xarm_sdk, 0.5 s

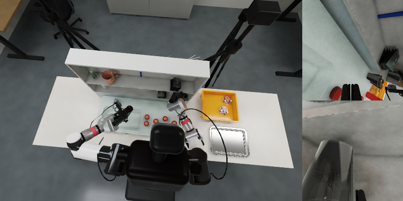R 554 -188 208, 72 -27 -64, 26 96 -11, 7. L 367 239 199, 74 -28 -61, 46 -45 77, 0. Camera 66 49 1331, 32 2 -95, 8 -100 1
right.set_servo_cartesian([554.5, -188.2, 208.1, -170.6, 49.3, 171.9])
right.set_gripper_position(138)
left.set_servo_cartesian([366.9, 239.2, 198.6, 128.5, -11.5, 60.1])
left.set_gripper_position(0)

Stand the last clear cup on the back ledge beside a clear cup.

right.set_servo_cartesian([515.1, -185.3, 210.8, -170.6, 49.3, 171.9])
right.set_gripper_position(0)
left.set_servo_cartesian([366.8, 239.4, 198.3, 128.5, -11.5, 60.1])
